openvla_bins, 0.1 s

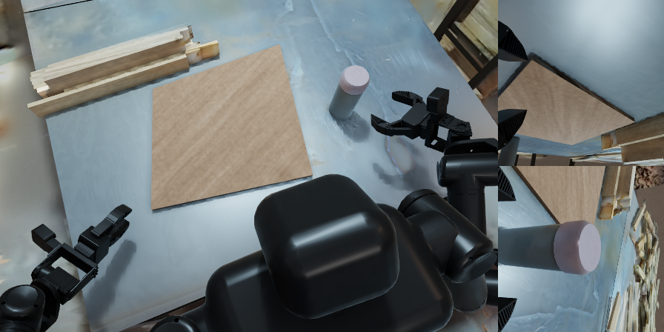R 366 -175 1012, -64 -46 61, 71 -66 25, 94. L -327 132 946, 40 -50 77, 33 -71 -63, 55. Camera 1033, 0 -35 -94

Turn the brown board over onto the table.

done
